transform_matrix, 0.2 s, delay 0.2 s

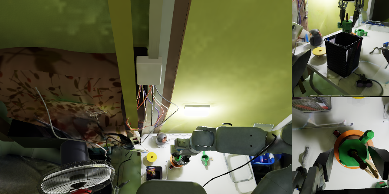R 344 -104 102, -1 23 -97, 100 4 0, 54. L 188 96 128, 67 -74 -9, -74 -67 0, 100. Camera 15 54 1300, 49 1 -87, 2 -100 0
right matrix: -0.035 0.999 -0.006 0.344 0.973 0.035 0.228 -0.104 0.228 0.002 -0.974 0.102; gripper: 0.054
left matrix: 0.058 -0.741 0.669 0.188 -0.067 -0.671 -0.738 0.096 0.996 -0.002 -0.089 0.128; gripper: 0.100

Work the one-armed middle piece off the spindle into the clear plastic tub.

right matrix: -0.034 0.999 -0.006 0.345 0.973 0.034 0.227 -0.106 0.227 0.002 -0.974 0.101; gripper: 0.000
left matrix: 0.056 -0.741 0.669 0.188 -0.067 -0.671 -0.738 0.096 0.996 -0.003 -0.087 0.128; gripper: 0.101
